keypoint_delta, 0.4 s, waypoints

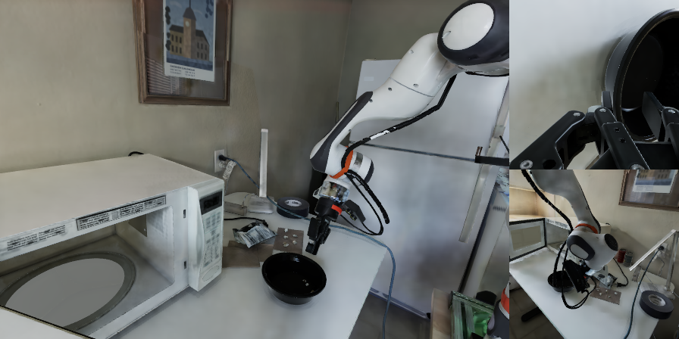R 205 442 669, -37 82 -44, -53 -57 -63, 36. Camera 522, 2 27 96, 100 -6 0

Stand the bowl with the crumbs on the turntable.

R481537483498498497502503502
